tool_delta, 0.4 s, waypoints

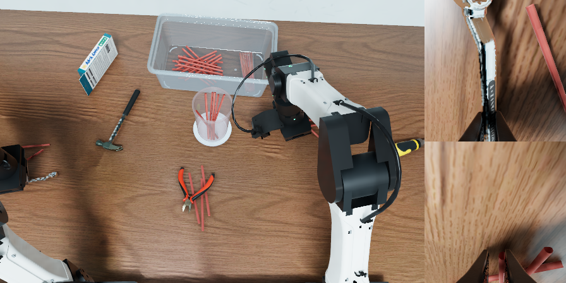R 210 844 407, 28 96 4, -21 2 98, 14. L -445 839 270, 1 100 0, -17 0 98, 9. Camera 858, 0 91 40, 100 0 0

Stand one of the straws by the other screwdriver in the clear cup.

R500500500500500500501 L498493501502500498523
